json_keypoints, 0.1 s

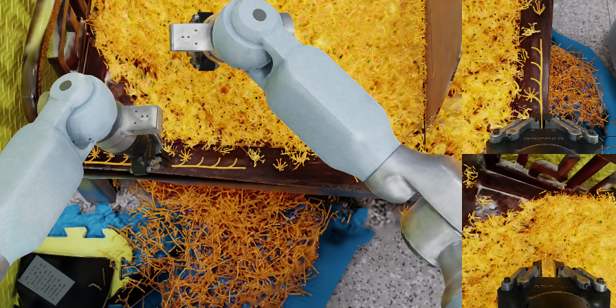R 676 38 112, 41 26 -87, 91 -13 39, 19. L 500 105 10, -7 -34 -94, -98 20 -1, 3. Camera 114 58 1286, 29 -5 -96, -17 -99 0
{"right": {"points": [626.4, 7.0, 216.9, 658.4, 40.3, 104.5, 693.4, 35.1, 119.5]}, "left": {"points": [507.4, 145.8, 123.1, 488.1, 107.6, 10.4, 511.0, 102.8, 10.5]}}

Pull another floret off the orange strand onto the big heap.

{"right": {"points": [626.9, 5.6, 209.5, 666.7, 38.1, 100.6, 684.9, 35.4, 108.3]}, "left": {"points": [507.2, 145.8, 123.1, 489.7, 107.2, 10.4, 509.3, 103.2, 10.5]}}
